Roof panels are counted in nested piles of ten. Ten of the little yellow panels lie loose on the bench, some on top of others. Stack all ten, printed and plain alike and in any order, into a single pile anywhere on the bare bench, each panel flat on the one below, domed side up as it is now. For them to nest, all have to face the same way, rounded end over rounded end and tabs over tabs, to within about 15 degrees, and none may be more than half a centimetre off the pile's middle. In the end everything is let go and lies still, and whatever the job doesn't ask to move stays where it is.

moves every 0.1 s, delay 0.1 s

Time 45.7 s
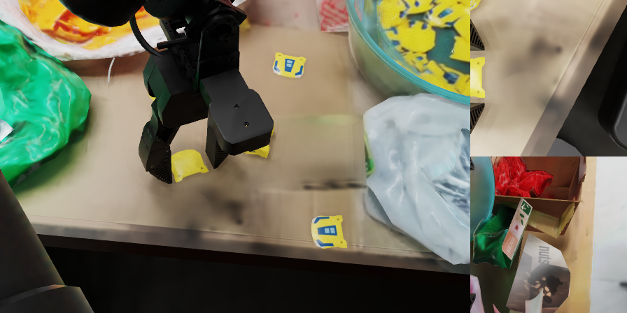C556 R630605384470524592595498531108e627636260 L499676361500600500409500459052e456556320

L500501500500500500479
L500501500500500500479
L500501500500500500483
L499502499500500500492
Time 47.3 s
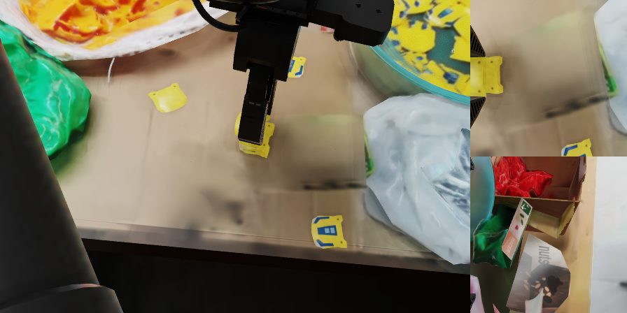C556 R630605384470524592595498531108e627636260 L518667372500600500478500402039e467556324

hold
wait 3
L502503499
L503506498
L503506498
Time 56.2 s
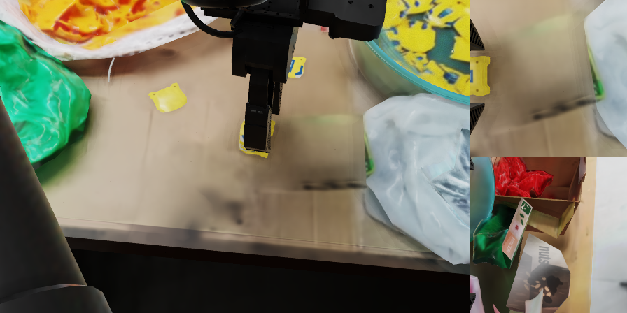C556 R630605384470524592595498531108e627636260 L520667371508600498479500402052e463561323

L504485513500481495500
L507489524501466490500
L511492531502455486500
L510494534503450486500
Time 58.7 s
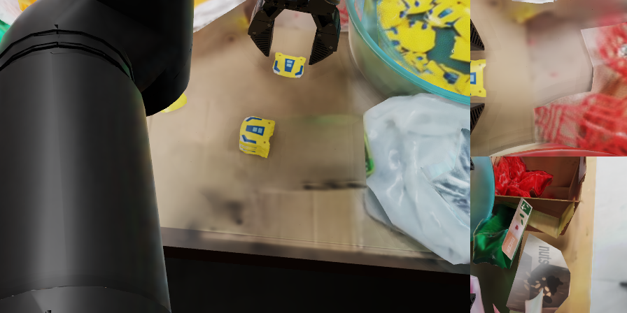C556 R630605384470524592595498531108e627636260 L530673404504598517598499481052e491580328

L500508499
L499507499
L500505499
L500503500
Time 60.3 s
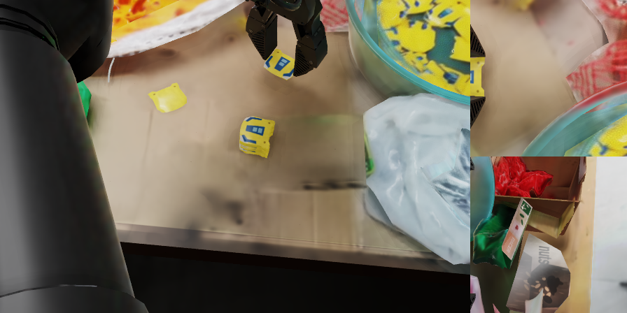C556 R630605384470524592595498531108e627636260 L526664394513598513574499432039e475571327

L489493464500546501490
L487499463500546502490
L486504462500546502490
L487505463500545501490
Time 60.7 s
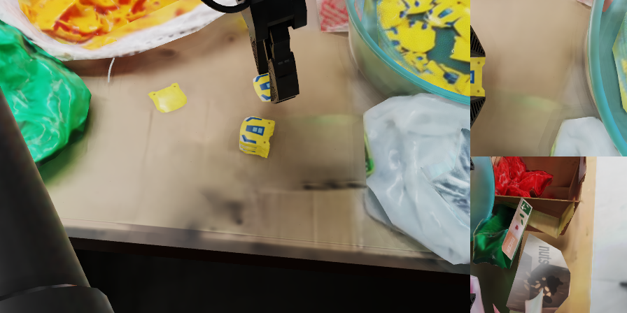C556 R630605384470524592595498531108e627636260 L523662380518598504515501401039e463562324

L488508471499534501490
L491509479499524501490
L496506490500511500490
L498502497
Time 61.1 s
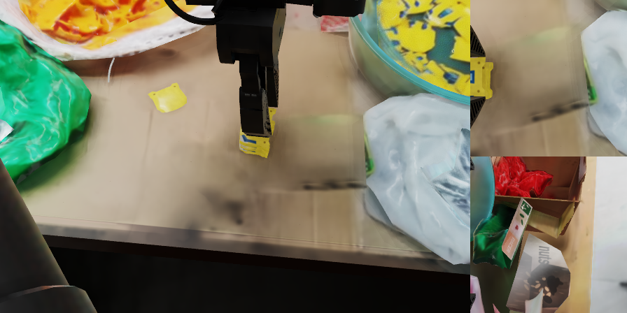C556 R630605384470524592595498531108e627636260 L519665372517598497479500402039e458560321

hold
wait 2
L501503499
L502507499
L502508498
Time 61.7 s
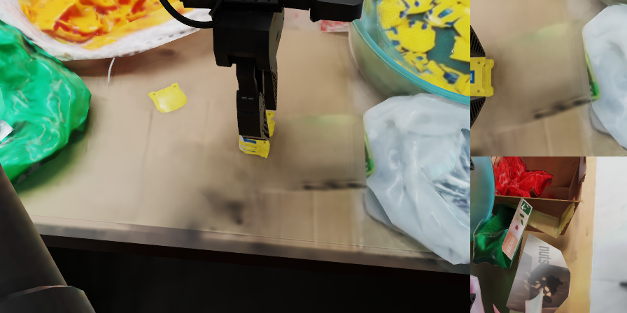C556 R630605384470524592595498531108e627636260 L519666372517598497479501402039e458560321

L501506499
L500504500
L500503500
L500502499
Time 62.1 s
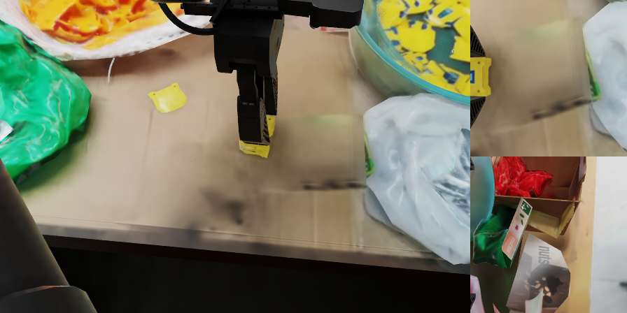C556 R630605384470524592595498531108e627636260 L520668371517598497479501402039e459561321

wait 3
L501501500
hold
L500501500500500500514
L500500500500500500514
L500500500500500500511
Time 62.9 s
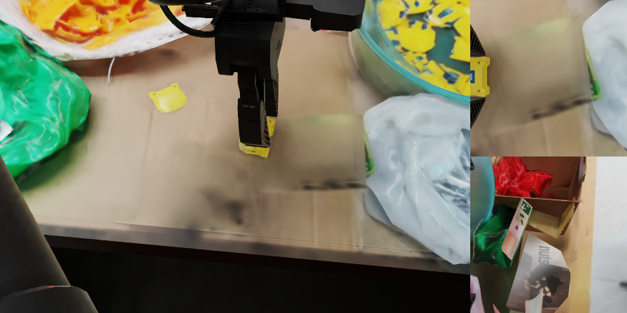C556 R630605384470524592595498531108e627636260 L520668371517598497479501402047e459561322

L500500500500500500505
hold
hold
hold
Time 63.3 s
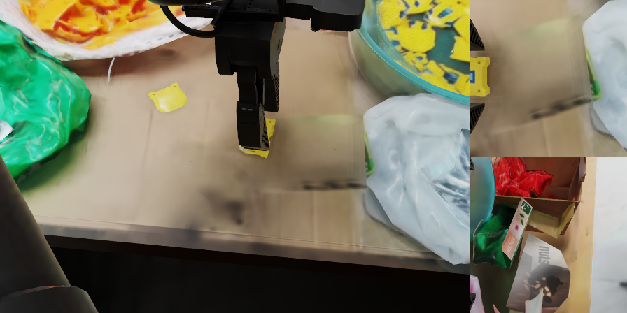C556 R630605384470524592595498531108e627636260 L520668371517598497479501402052e459561321

hold
L500494500
L500488500
L490485506500508502500
L482486511501515503500
L465493521503527506500
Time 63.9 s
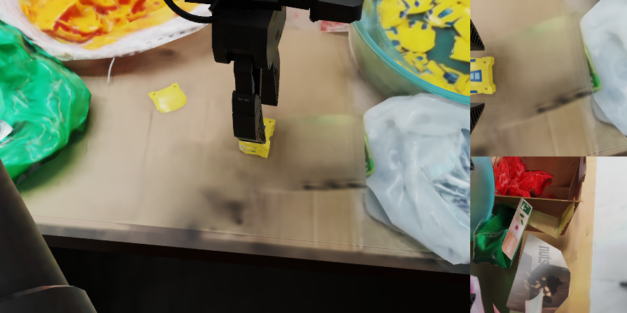C556 R630605384470524592595498531108e627636260 L517664373515599495468500405052e459560322

L454497526504538507500
L447507530505539507500
L446516530505537507500
L459521522504526505500
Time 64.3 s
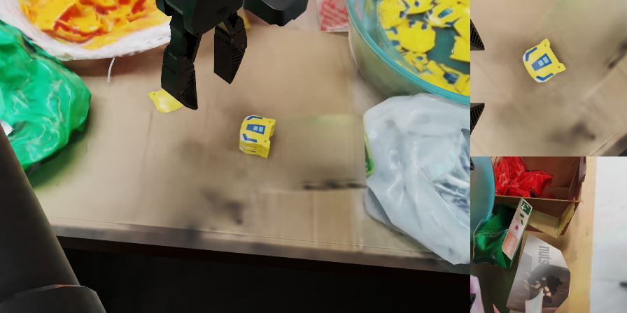C556 R630605384470524592595498531108e627636260 L497665383502600497421500439052e463563323

L471521516503516502500
L486512507501507501500
L495504503
hold
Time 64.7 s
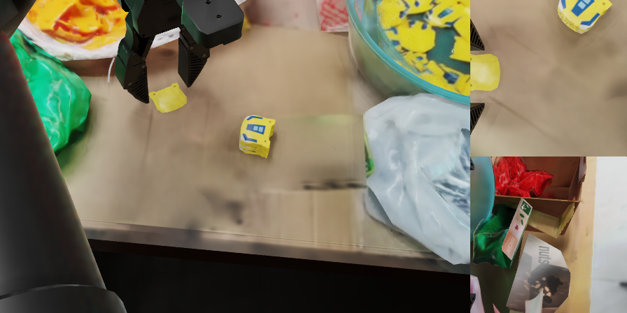C556 R630605384470524592595498531108e627636260 L490670387500600500413500450052e468570325

hold
hold
hold
L502507500
L503514501
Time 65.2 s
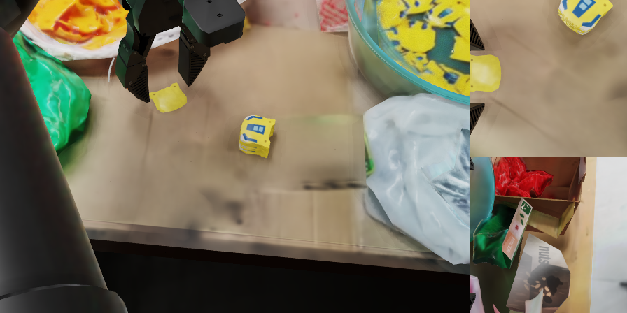C556 R630605384470524592595498531108e627636260 L491672388500600500413500450052e469572326

L502515501
L500511501
L499505501
L500502500
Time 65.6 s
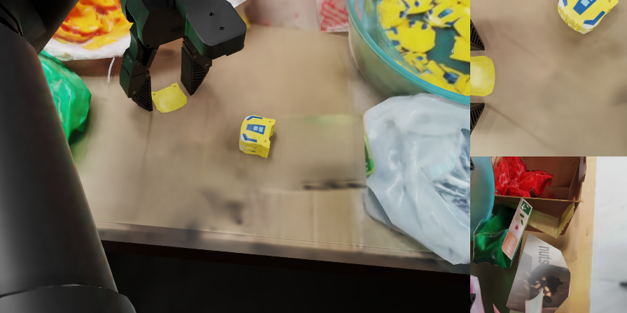C556 R630605384470524592595498531108e627636260 L491676388500600499413500450052e471574326

L500501500501500500479
L500501501501500500479
L498501500500500500483
L499502499500500500492
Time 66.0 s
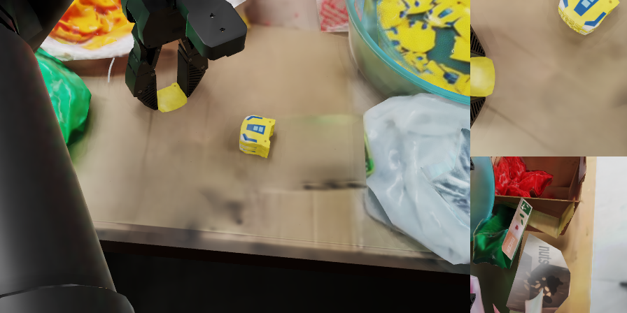C556 R630605384470524592595498531108e627636260 L491675388500600500413500450039e470574326

L499498499500500500492
L500494499500500500492
L504484497500510500490
L508475496500519500490
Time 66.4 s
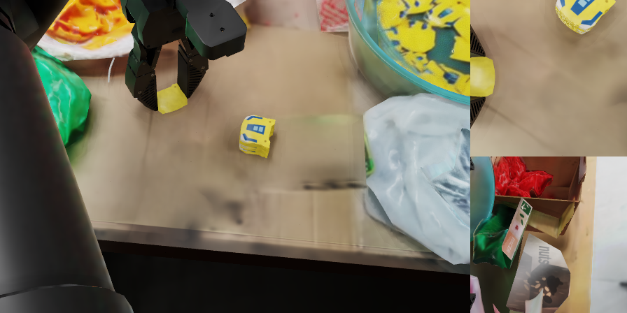C556 R630605384470524592595498531108e627636260 L491673387500600499411500455039e472572326

L517475494501536500490
L522480491501549500490
L527482488500553500490
L528481489500552499490
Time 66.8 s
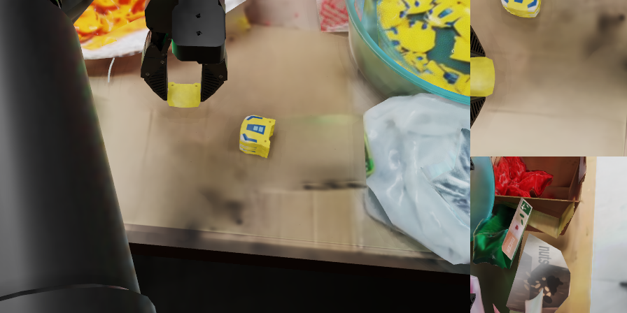C556 R630605384470524592595498531108e627636260 L498666383499600500401499515039e479566328

L530486487500555499490
L533491484500559499490
L536495482499562499490
L535497480499562499490
